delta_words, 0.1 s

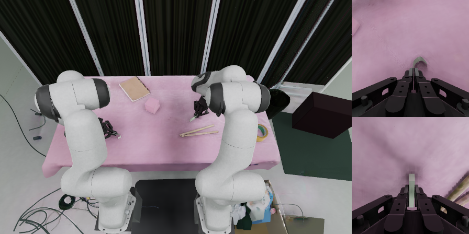R 153 1073 730, -34 90 -26, 59 0 -80, 9. L -372 1078 591, 67 74 10, -17 28 -94, 2. Camera 1104, 1 83 55, 100 -1 0

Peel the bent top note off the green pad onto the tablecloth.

R left 1 down 2 away 1 tipaway 0 close 9 L right 1 away 2 tipaway 0 close 2
